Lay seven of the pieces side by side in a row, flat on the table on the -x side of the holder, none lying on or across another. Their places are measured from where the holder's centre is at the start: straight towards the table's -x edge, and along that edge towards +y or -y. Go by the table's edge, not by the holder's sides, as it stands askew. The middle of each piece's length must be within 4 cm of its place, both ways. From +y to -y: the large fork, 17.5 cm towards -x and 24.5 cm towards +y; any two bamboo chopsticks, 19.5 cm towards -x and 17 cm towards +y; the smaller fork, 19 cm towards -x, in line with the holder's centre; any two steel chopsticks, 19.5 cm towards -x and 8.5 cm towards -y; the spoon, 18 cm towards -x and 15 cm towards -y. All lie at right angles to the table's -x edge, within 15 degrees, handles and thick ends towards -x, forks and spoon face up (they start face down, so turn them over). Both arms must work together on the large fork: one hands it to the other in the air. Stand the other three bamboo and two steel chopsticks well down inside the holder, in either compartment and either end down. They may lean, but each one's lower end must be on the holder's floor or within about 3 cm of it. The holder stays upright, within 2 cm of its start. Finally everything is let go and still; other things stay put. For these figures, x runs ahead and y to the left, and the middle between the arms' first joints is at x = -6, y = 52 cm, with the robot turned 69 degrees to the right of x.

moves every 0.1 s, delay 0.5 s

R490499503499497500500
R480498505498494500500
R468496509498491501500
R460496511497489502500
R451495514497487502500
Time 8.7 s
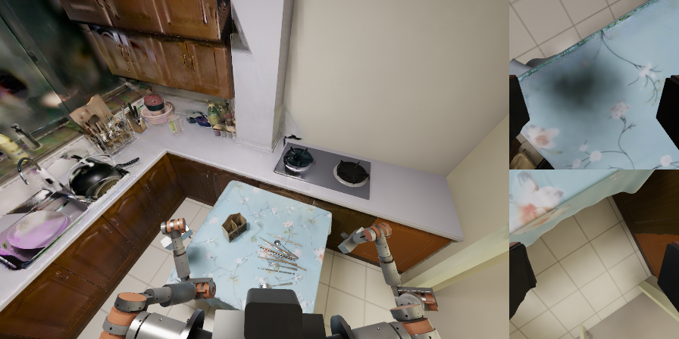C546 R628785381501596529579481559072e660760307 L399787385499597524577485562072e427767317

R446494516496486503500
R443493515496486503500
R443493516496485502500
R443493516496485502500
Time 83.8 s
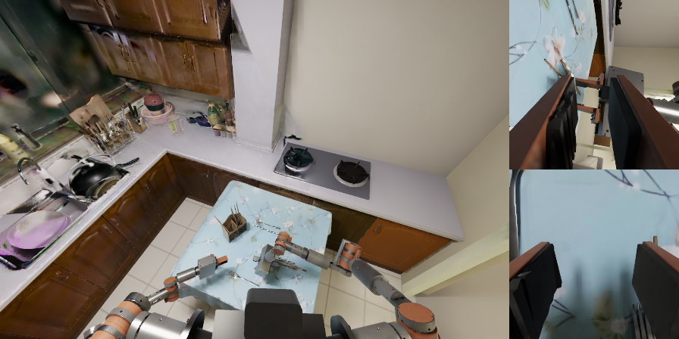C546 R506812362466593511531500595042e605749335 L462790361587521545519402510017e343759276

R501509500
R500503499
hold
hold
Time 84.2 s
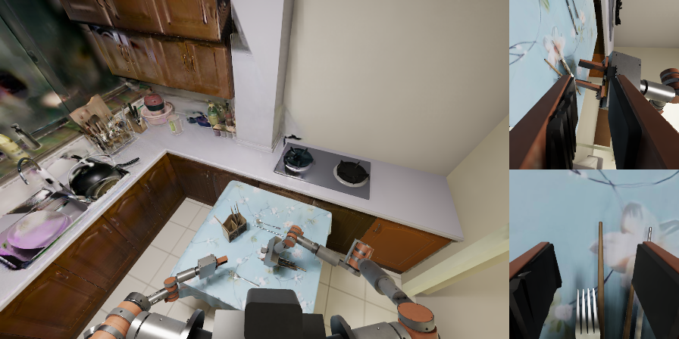C546 R515812373460591512527499596042e616749336 L462790361587521545519402510017e343759276

hold
hold
R500504500500500500475
R500509499500500500475
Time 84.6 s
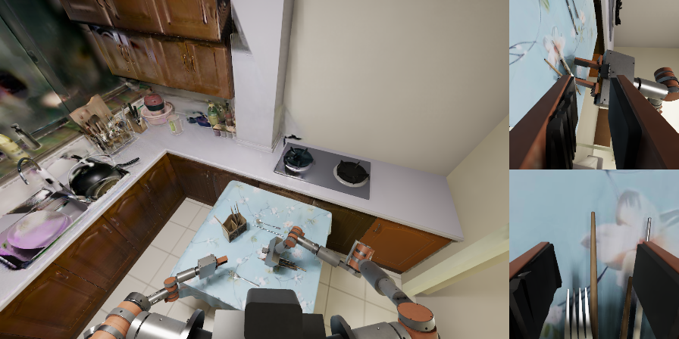C546 R515815374460591512527499596042e616750335 L462790361587521545519402510017e343759276

R500514498500500500491
R500517497
R500516498
R500513499
R500510500
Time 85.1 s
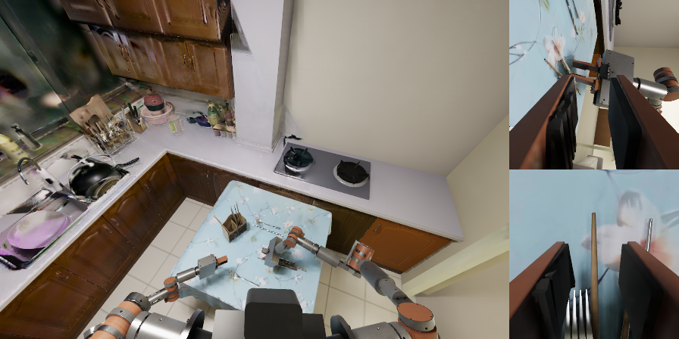C546 R515816374460591512527500596023e616751335 L462790361587521545519402510017e343759276

R500508500
R500506500
R500504499
R500503499
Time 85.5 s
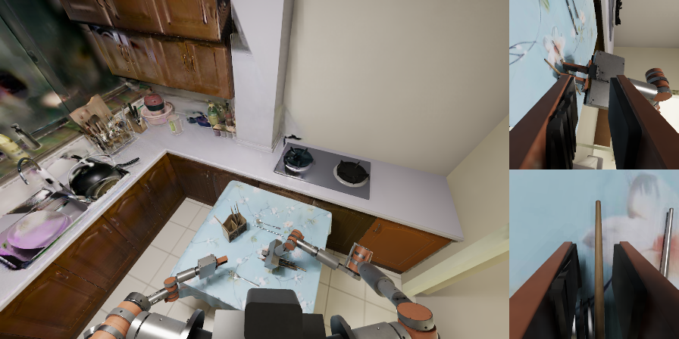C546 R515822373459591512527500596018e615753333 L462790361587521545519402510017e343759276

R500503500
R500502500500500500482
R500500500500500500482
R500500500500500500495
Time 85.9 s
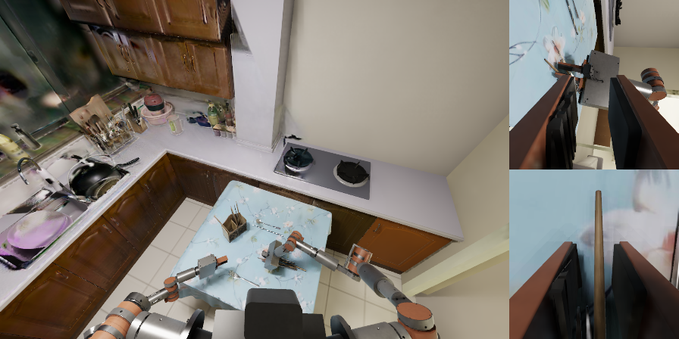C546 R515825373459591512527500596018e615754332 L462790361587521545519402510017e343759276

R500500500500500500495
R500500500500500500495
hold
hold
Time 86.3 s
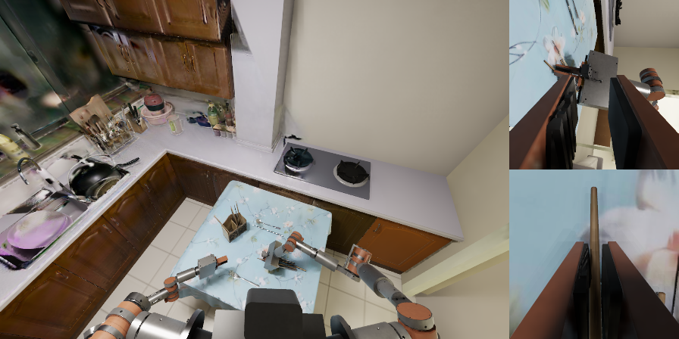C546 R515826373459591511527500596006e615754332 L462790361587521545519402510017e343759276

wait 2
R500493502
R501487503
R500477503
R499471502
R481477497500502500495
R465486492500503500495
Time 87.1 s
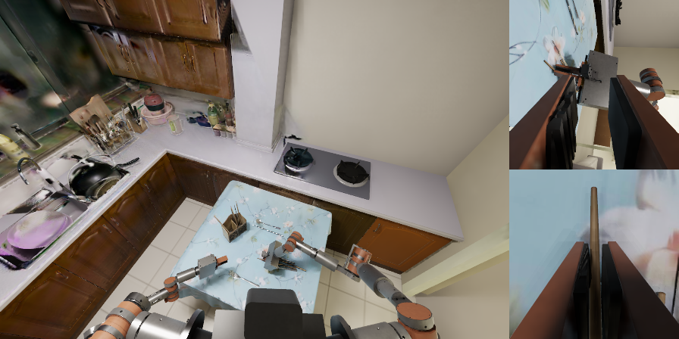C546 R515826373460591511527500596006e615754332 L462790361587521545519402510017e343759276

R453492486500503501495
R450497485500504501495
R451499485500503500495
R454499485500503500495e454497485
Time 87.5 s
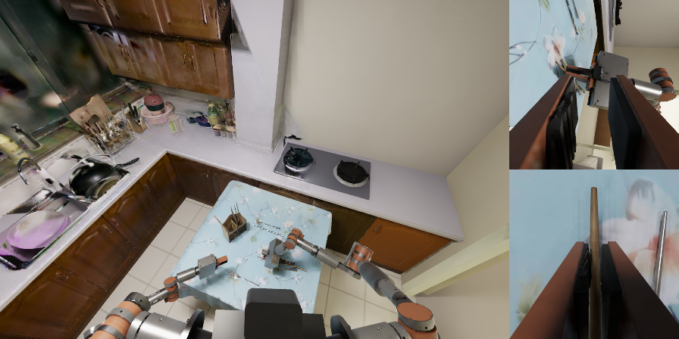C546 R514818373460591511528500596006e614752334 L462790361587521545519402510017e343759276

R459499487500503500495e460496485
R463500487500503501495
R476510491
R486519494
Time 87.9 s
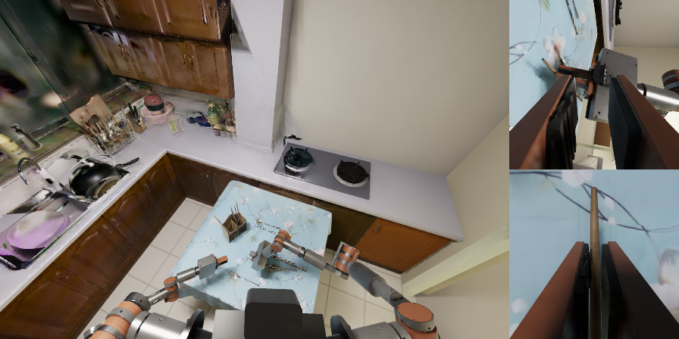C546 R496815368461591513533501594006e598750332 L462790361587521545519402510017e343759276

R495521498
R498518498
R500514499
R500512499
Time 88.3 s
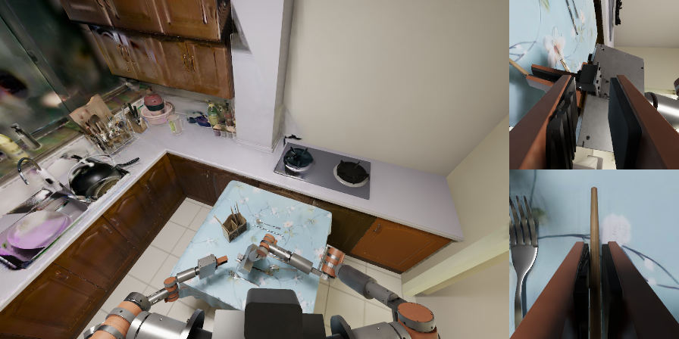C546 R479816365460590516537500593006e582748328 L462790361587521545519402510017e343759276

R500506500
hold
R500500500500501500514
R500500500500501500509
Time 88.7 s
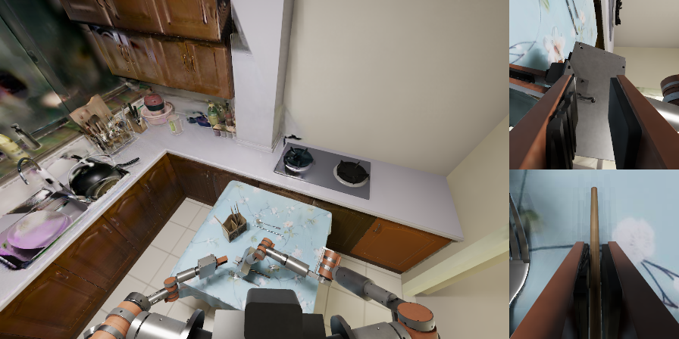C546 R477823364461590516537500593006e578748325 L462790361587521545519402510017e343759276

hold
hold
hold
hold
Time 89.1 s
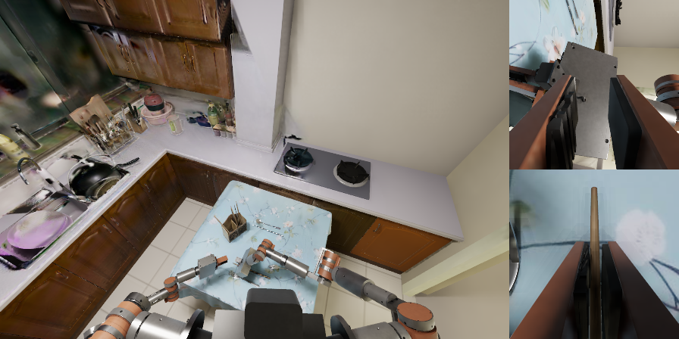C546 R478826364461591516538500593010e578749325 L462790361587521545519402510017e343759276

hold
hold
hold
hold
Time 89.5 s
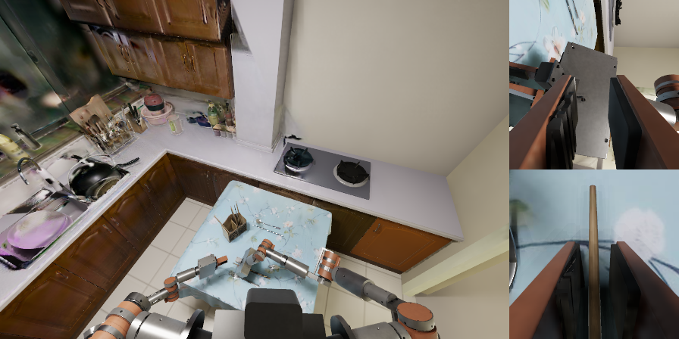C546 R478826364461591516538500592015e578749325 L462790361587521545519402510017e343759276

hold
R500489500
R500478500
R509468501500499499500
R519463501
R540477502500500498527
R559494501499501497527
R568501502499501496509
R568501501499501496500
R567500501499501496500
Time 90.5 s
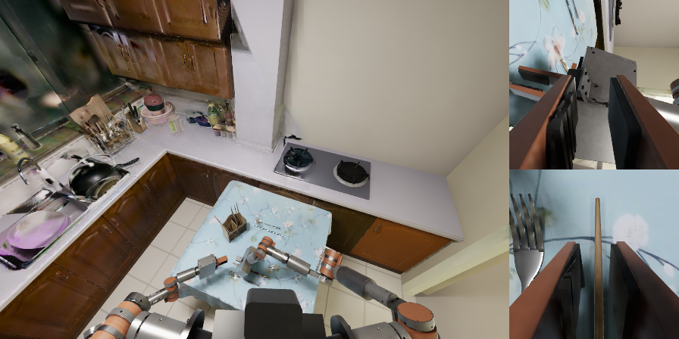C546 R480816363462591515538500593015e583749327 L462790361587521545519402510017e343759276

R568501501499500496500
R567501501499500496500e555505495
R568501501499501496500e554503492
R566500500498501496500
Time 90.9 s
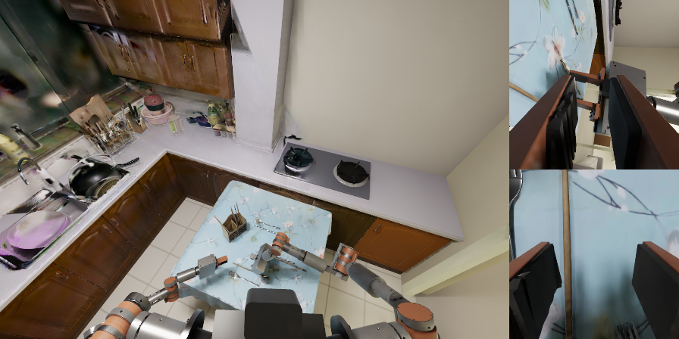C546 R503811363466593515538500592042e603752332 L462790361587521545519402510017e343759276

R566500500498501496500
R559500500499501497500
R554501500499501497500
R544504500499500497500
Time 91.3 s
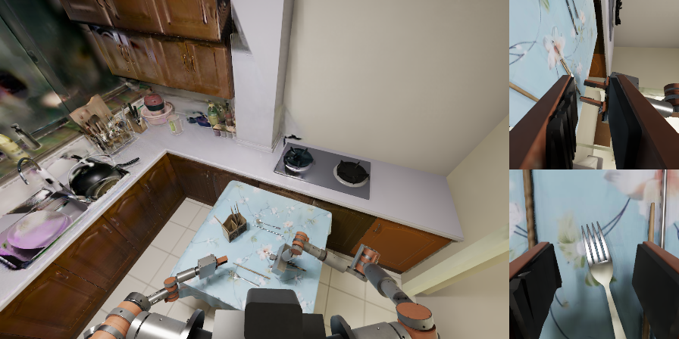C546 R531811362471595513539499592042e626753331 L462790361587521545519402510017e343759276

R535508501e525498488
R519513500e512505488
R507517499
R502510499
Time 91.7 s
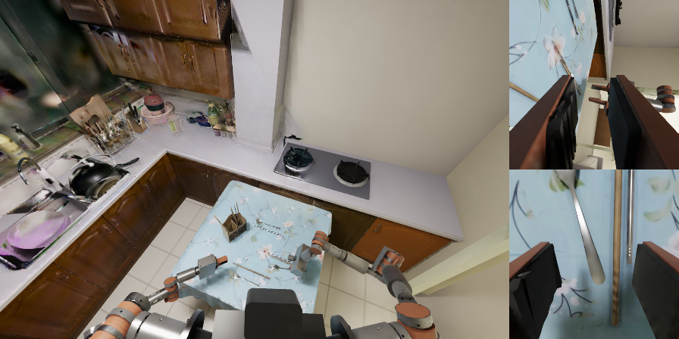C546 R557811360476596510540500592042e646750328 L462790361587521545519402510017e343759276

R501503499
hold
hold
R500504500500500499477
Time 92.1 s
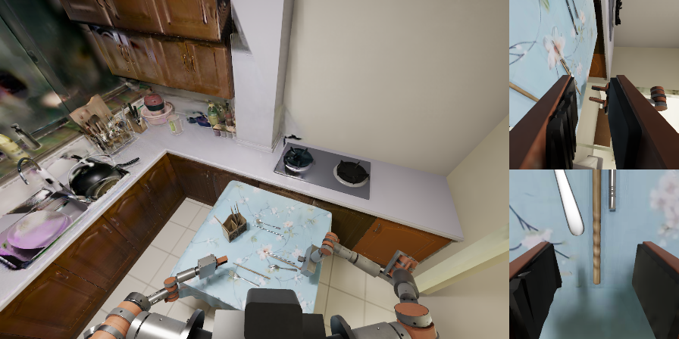C546 R568815360478597510540500592042e656749324 L462790361587521545519402510017e343759276

R500509501500501499477
R500513501500501500491
R500517501
R500516500
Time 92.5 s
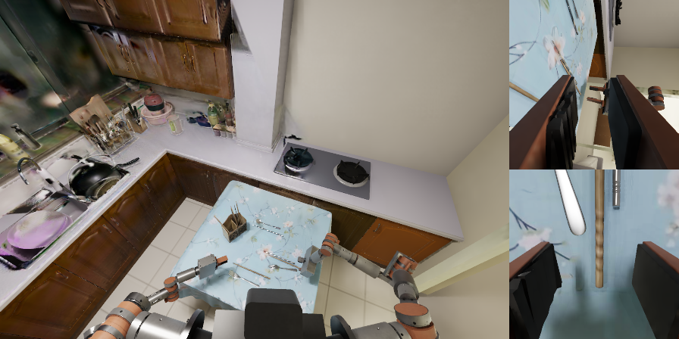C546 R568816360477597509540501592042e656750323 L462790361587521545519402510017e343759276

R500513499
R500510499
R500508499
R500506499
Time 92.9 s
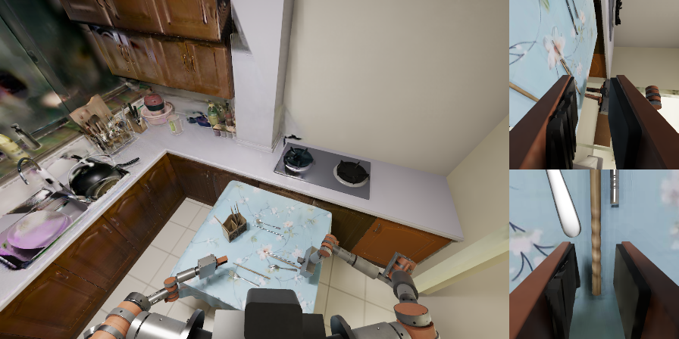C546 R568820360478597510541500591020e655751322 L462790361587521545519402510017e343759276

R500504500
R500503500
R500502500
R500501500500500500481
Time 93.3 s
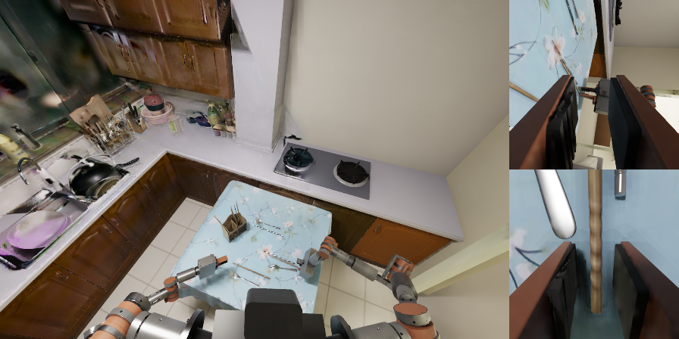C546 R568825360478597510541500591020e655753320 L462790361587521545519402510017e343759276

R500501500500500500481
R500500500500500500493
R500500500500500500493
R500500500500500500493
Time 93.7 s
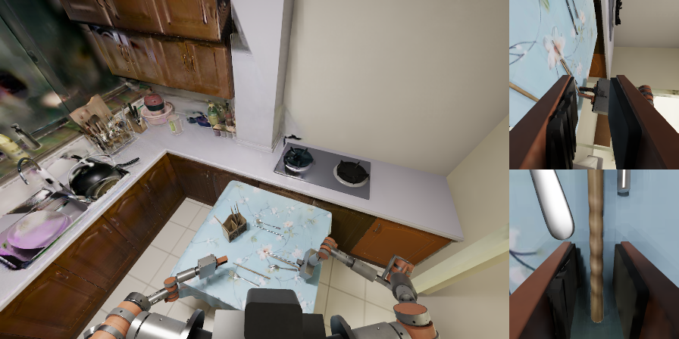C546 R568827360478597510541500591019e654753320 L462790361587521545519402510017e343759276

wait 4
R500492499
R500484500
R494475500
R490469500
R470478498
R453490496501499500493
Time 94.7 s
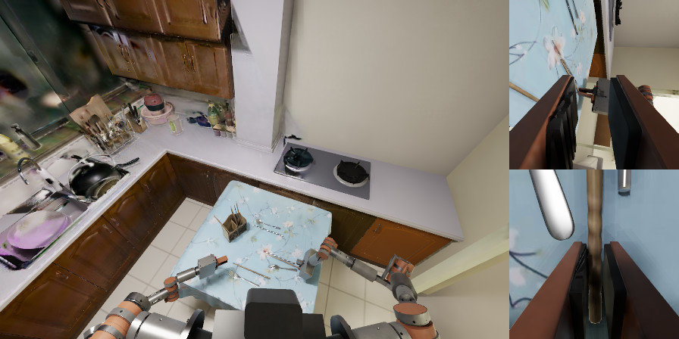C546 R568827360478597510541500591008e654753320 L462790361587521545519402510017e343759276

R444496493
R443498493500498501493
R446498492e448512499
R449498493e450509497
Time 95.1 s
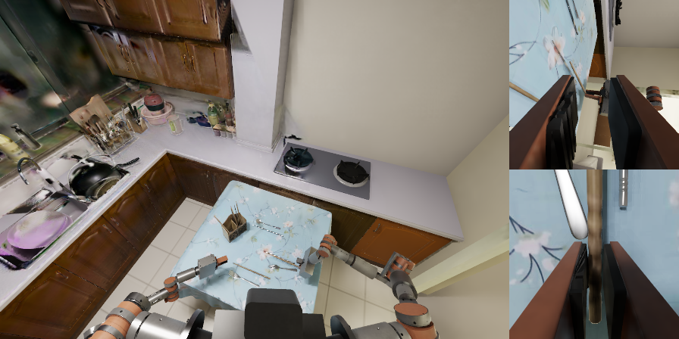C546 R565818359479597509541500591008e651752323 L462790361587521545519402510017e343759276

R453499493
R458499494
R463501495
R466503495500499500493
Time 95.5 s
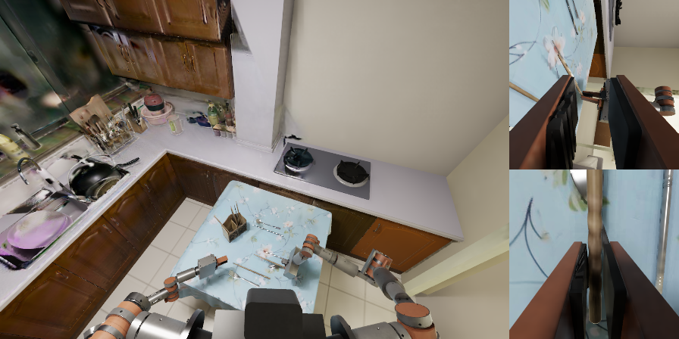C546 R543816358478597509539500592008e632756327 L462790361587521545519402510017e343759276

R479511496
R489518498
R497520499
R499518498
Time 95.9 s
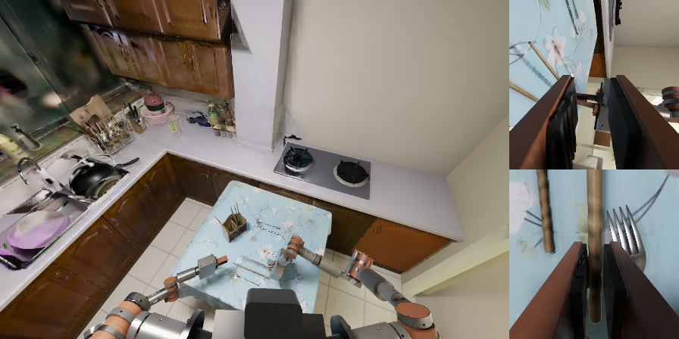C546 R525816356478597509539500592008e615758327 L462790361587521545519402510017e343759276

R500514499
R501510500
R500505500
hold
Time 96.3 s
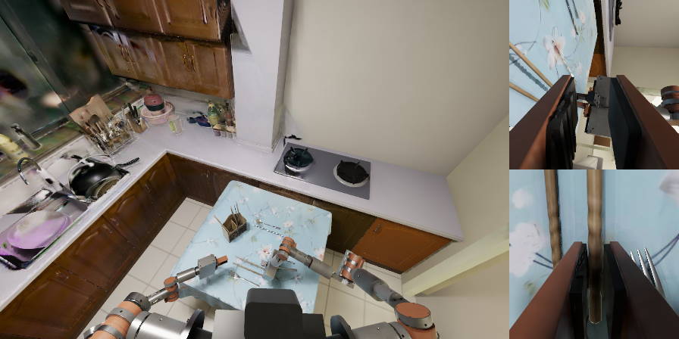C546 R517821356478597510539499592008e607758326 L462790361587521545519402510017e343759276

R500500500500500500514
R500500500500500500509
hold
hold
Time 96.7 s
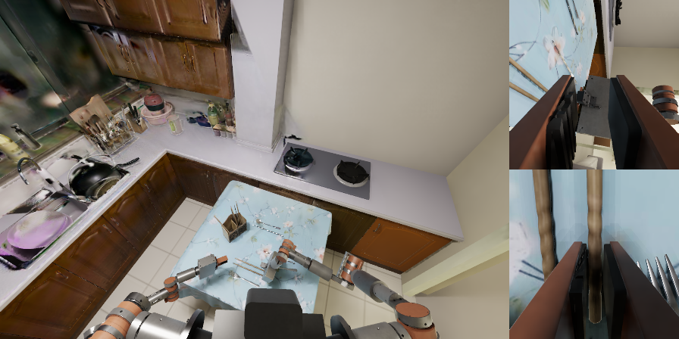C546 R517826356478597510539500592008e607759324 L462790361587521545519402510017e343759276

hold
hold
hold
hold
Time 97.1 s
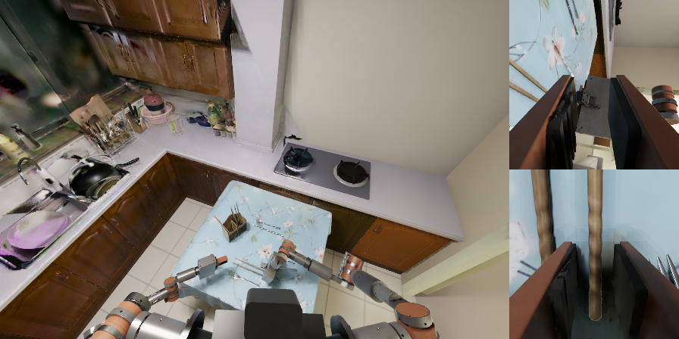C546 R517826356478597509539500592018e607759324 L462790361587521545519402510017e343759276

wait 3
R500491500
R500482500
R503471502
R507465504
R524474515500500501525
R541485524500500500525
R549494527500501499508
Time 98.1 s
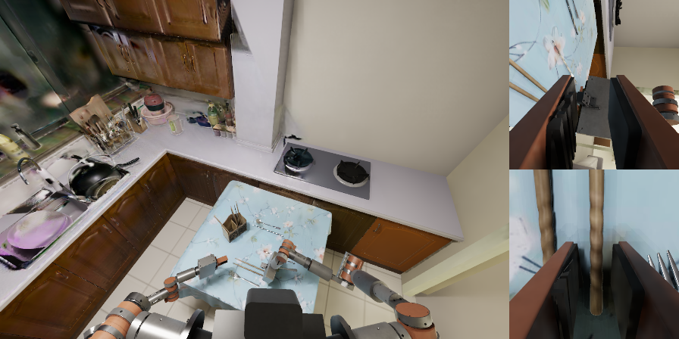C546 R517825355479597509538500592017e607759325 L462790361587521545519402510017e343759276

R547496526
R543498523e535498500
R538498520e529498498
R528504514
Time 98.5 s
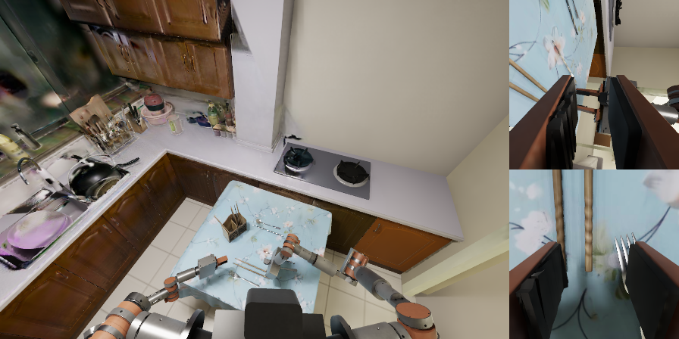C546 R524813358477597508538501593038e613756329 L462790361587521545519402510017e343759276

R523509511
R512512506
R505514503
R501509500
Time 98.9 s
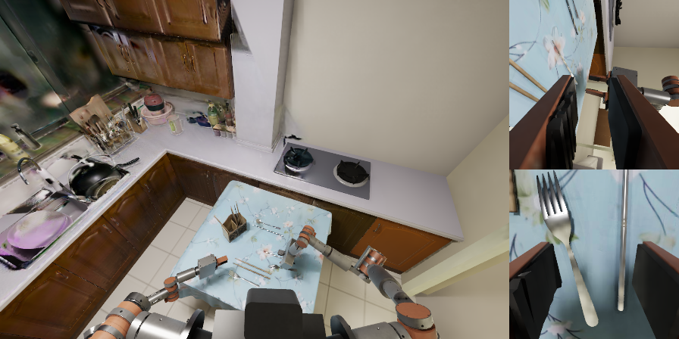C546 R543811368478597509538500592042e628754331 L462790361587521545519402510017e343759276

R501503499
hold
hold
hold
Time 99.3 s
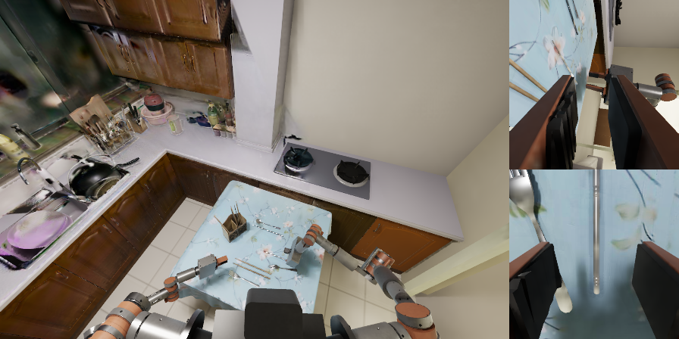C546 R550815372478597509539500592042e634754329 L462790361587521545519402510017e343759276

R500504500500500500475
R500509500500500500475
R500514500500500500490
R499517499
R500515499
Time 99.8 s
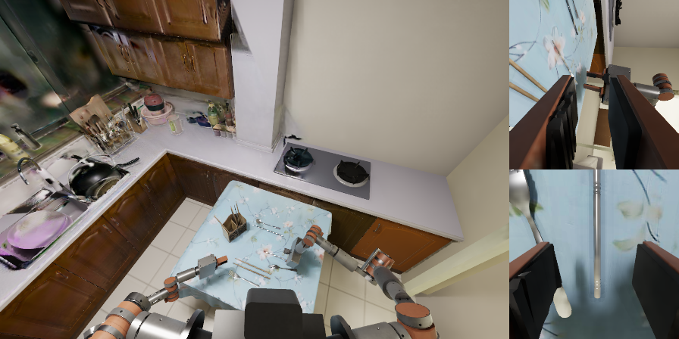C546 R550816372478597509539500592042e634755329 L462790361587521545519402510017e343759276

R500513499
R500510500
R500508499
R500506499
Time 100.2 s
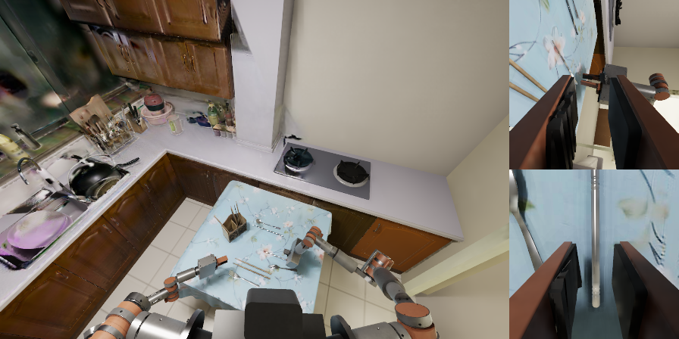C546 R550820372478597509539500592018e634756327 L462790361587521545519402510017e343759276

R500504500
R500503500
R499502500
R500501500500500500483
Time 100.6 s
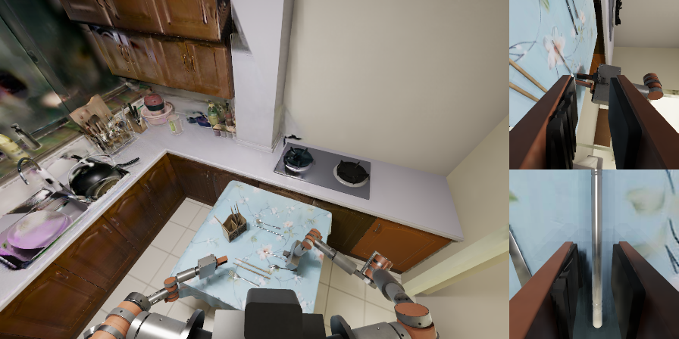C546 R550825372478597509539500592018e633757326 L462790361587521545519402510017e343759276

R500501500500500500483
R500500500500500500494
R500500499500500500494
R500500500500500500494
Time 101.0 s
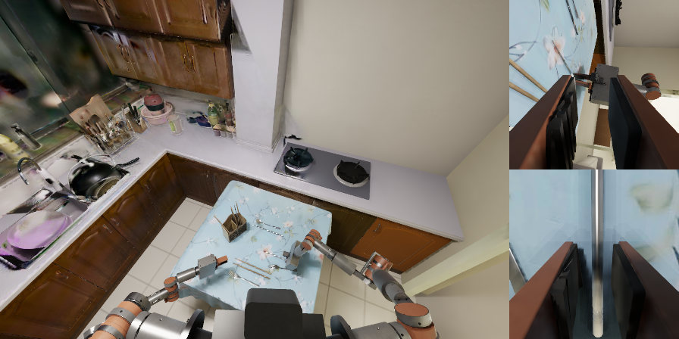C546 R550827372478597509539500592018e633758325 L462790361587521545519402510017e343759276

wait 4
R500492500
R500483500
R497474506
R495469511
R486478529
R479490544
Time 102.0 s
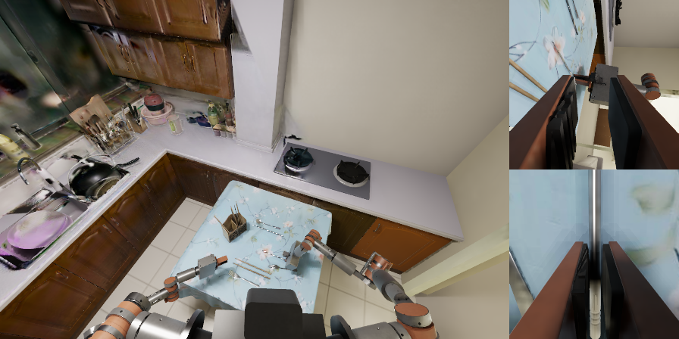C546 R550827372478597509539500592007e633757326 L462790361587521545519402510017e343759276

R477495548
R477497546
R479498542
R480497539
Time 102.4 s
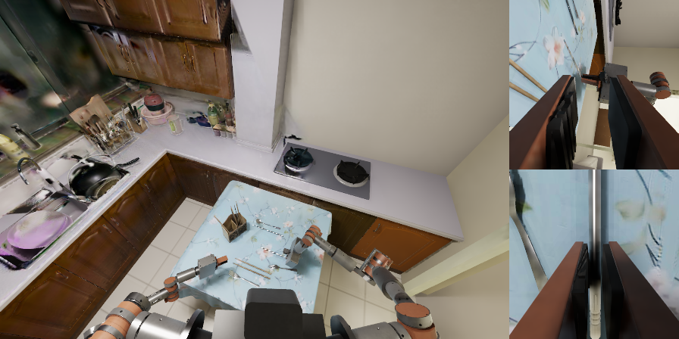C546 R549818374479597508538501592007e631754330 L462790361587521545519402510017e343759276

R482499534
R484500531
R489509520
R493517510
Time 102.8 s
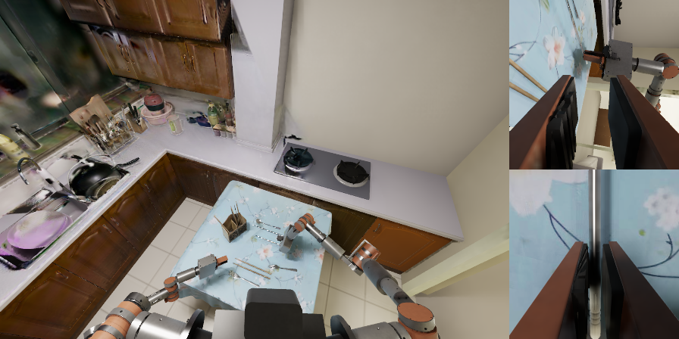C546 R541817394478597508538501592007e616747338 L462790361587521545519402510017e343759276

R497519503
R498517500
R499514499
R500510499
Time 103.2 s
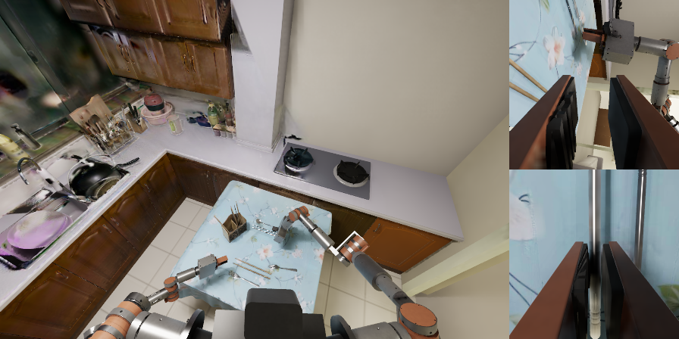C546 R535818408478597509539500592007e603739343 L462790361587521545519402510017e343759276

R500505500
hold
R500500500500499500514
R500500499500499500509
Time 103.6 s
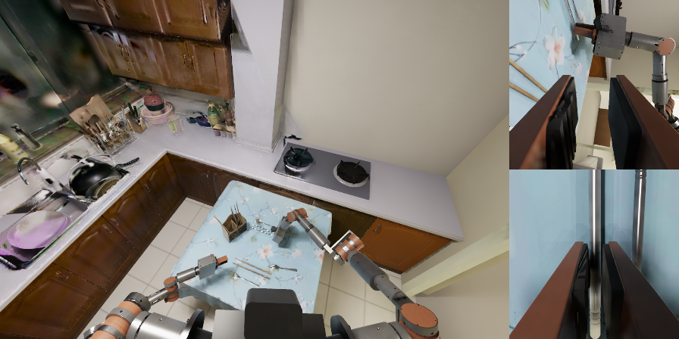C546 R534825410478597509539500592007e597737344 L462790361587521545519402510017e343759276

hold
hold
hold
hold
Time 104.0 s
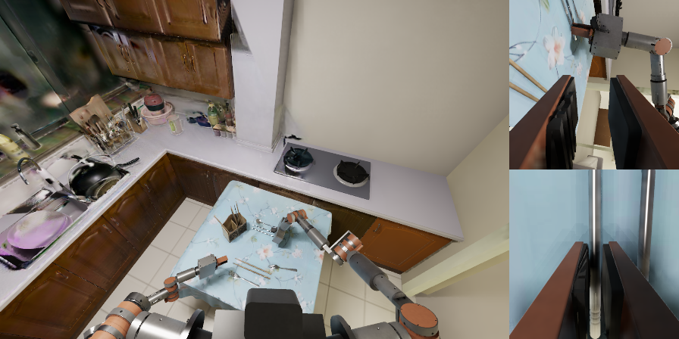C546 R534827410478597509538500592011e595736343 L462790361587521545519402510017e343759276

hold
hold
hold
hold
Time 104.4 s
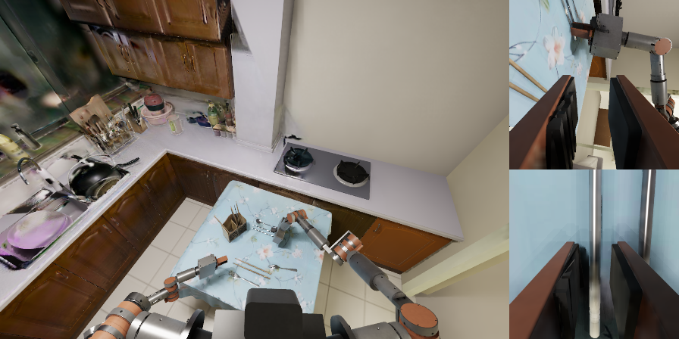C546 R534827410478597509538500593016e596737343 L462790361587521545519402510017e343759276

hold
R500489500
R500478500
R499469492501499500500
R499464484501497500500
R498478462500494500526
R497492444500492500526
R497500436500490500509
R498500437500490500500
R498500443500492500500e513523481
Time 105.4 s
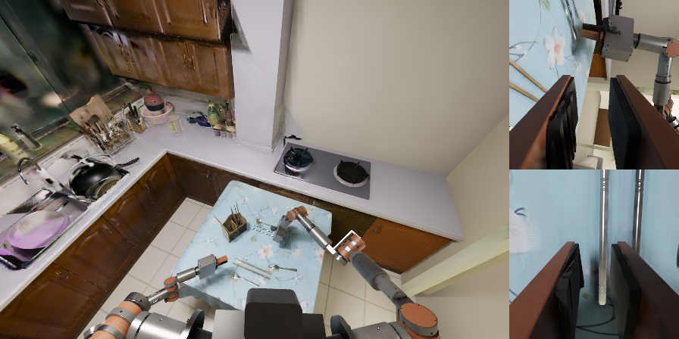C546 R533816408478597509537500593016e601739343 L462790361587521545519402510017e343759276

R497500449500493500500e508520482
R497504459500494500500
R498508468500495500500
R499512482
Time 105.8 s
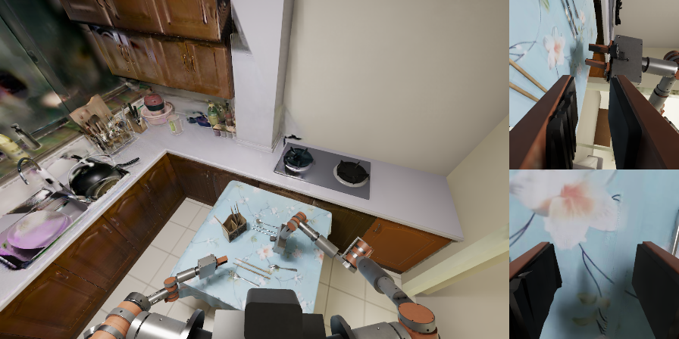C546 R531811386477597507526499597042e612747338 L462790361587521545519402510017e343759276

R500516493
R500510498
R500503499
hold
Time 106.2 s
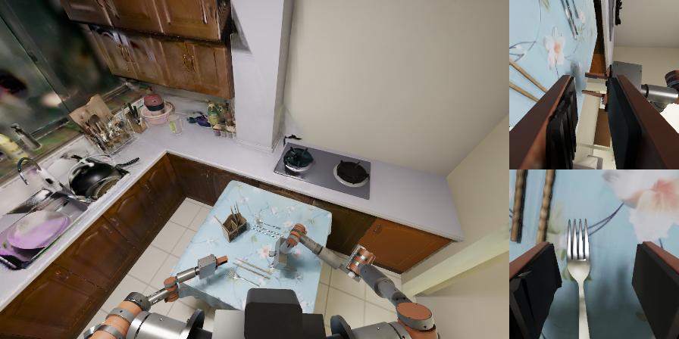C546 R528811366476597504516500599042e616754332 L462790361587521545519402510017e343759276

hold
R500507500500499500494
R500515500500499500494
R501519499
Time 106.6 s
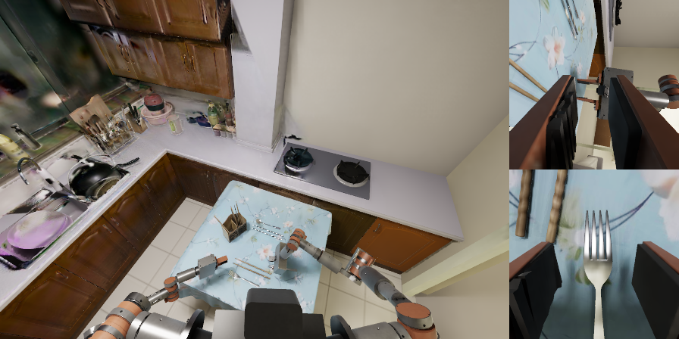C546 R529816362476597503515500599042e616756329 L462790361587521545519402510017e343759276

R501520499
R500514499
R500509499
R500506500
R500504499
